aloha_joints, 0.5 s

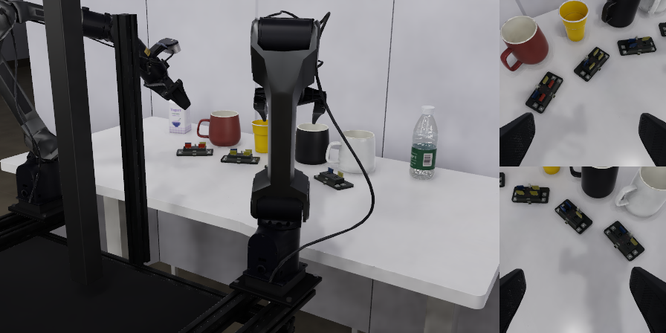R joints 26 67 -49 0 36 1, 285 -155 186, 55 31 -77, 45 -89 -4, 98. L joints -26 68 -49 1 36 -1, 294 169 182, 57 -27 -77, -45 -89 -2, 99. Camera -826 -796 500, 79 53 -32, 56 -83 0
[-0.453, 1.179, -0.862, 0.025, 0.633, -0.016, 0.99, 0.458, 1.165, -0.861, -0.007, 0.624, 0.010, 0.98]

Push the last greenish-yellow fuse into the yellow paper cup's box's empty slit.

[-0.456, 1.159, -0.869, 0.008, 0.621, -0.013, 1.00, 0.459, 1.149, -0.866, -0.009, 0.630, 0.016, 0.99]
